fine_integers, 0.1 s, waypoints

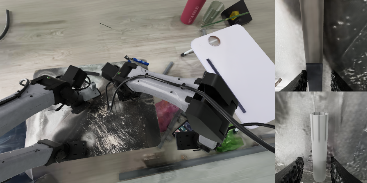R 230 4 13, -2 -1 -100, 23 -97 1, 35. L 202 225 13, -3 2 -100, -85 -52 2, 30. Camera 85 -6 609, 27 -5 -96, -7 -100 4
23047,425,1322,31139,3560,-302,3527,20154,22499,1345,-27414,15308,520,3011

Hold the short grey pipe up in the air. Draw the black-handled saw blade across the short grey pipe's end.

23157,202,1249,31130,3667,-76,2445,20886,22198,1110,-27490,15336,136,2168
